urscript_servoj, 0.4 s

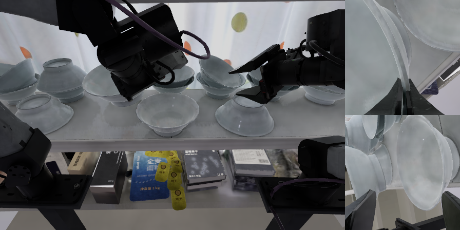R joints 10 30 24 -19 -24 67, 211 -173 191, 75 54 -39, -18 -39 -90, 59. L joints -77 76 62 -55 -46 -7, 170 100 184, 75 -7 -65, -59 -50 -63, 2. Camera -241 -10 408, 81 3 -59, 3 -100 -1
servoj([0.1769, 0.5254, 0.4262, -0.3387, -0.4146, 1.1712]) # right
rq_move(82) # right
servoj([-1.3468, 1.3253, 1.0750, -0.9678, -0.8014, -0.1217]) # left
rq_move(248) # left

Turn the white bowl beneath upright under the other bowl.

servoj([0.1902, 0.5293, 0.4378, -0.3480, -0.3911, 1.1746]) # right
rq_move(78) # right
servoj([-1.3816, 1.5265, 1.2575, -0.9946, -0.7665, -0.0377]) # left
rq_move(255) # left
